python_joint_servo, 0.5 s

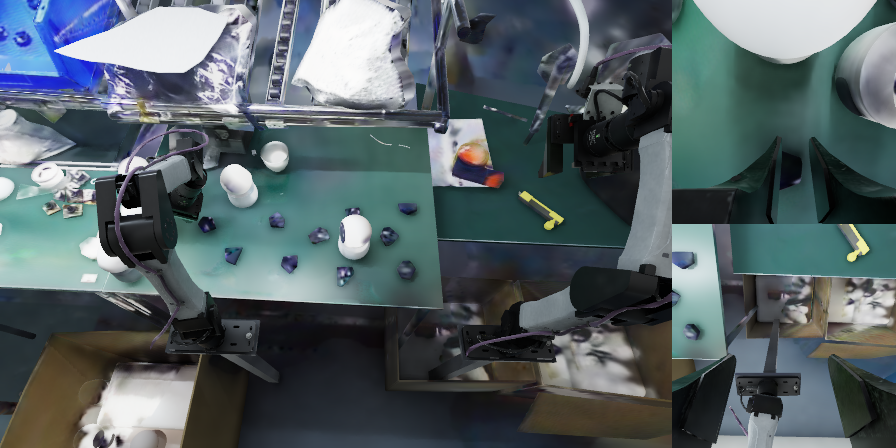R joints -12 84 110 -88 -6 -11, 265 -391 325, 47 0 -88, 0 -100 0, 87. L joints 10 104 63 -41 -34 -80, 315 467 43, 1 57 -82, 100 3 4, 26. Camera -172 37 886, 48 2 -87, 3 -100 -1
right.servo_j([-0.214, 1.470, 1.919, -1.541, -0.100, -0.190])
right.gripper.move(0.087)
left.servo_j([0.175, 1.807, 1.093, -0.721, -0.595, -1.395])
left.gripper.move(0.026)

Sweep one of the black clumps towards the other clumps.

left.servo_j([0.186, 1.846, 1.090, -0.739, -0.578, -1.399])
